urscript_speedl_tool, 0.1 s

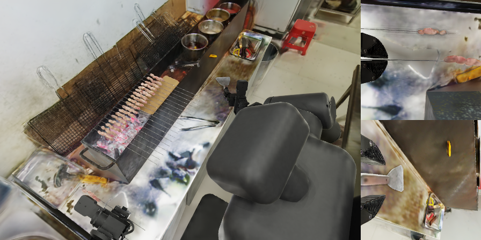R 299 907 839, 0 39 92, 100 0 1, 50. L -220 872 152, -10 96 28, 49 -20 85, 3. Camera 1025, 0 82 57, 100 0 0

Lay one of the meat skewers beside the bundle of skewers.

speedl(in_tool([0.000, 0.000, 0.000, 0.00, 0.00, 0.00]), a=5) # right
rq_move(134) # right
speedl(in_tool([-0.139, -0.089, 0.200, 0.44, -0.02, 0.15]), a=5) # left
rq_move(255) # left
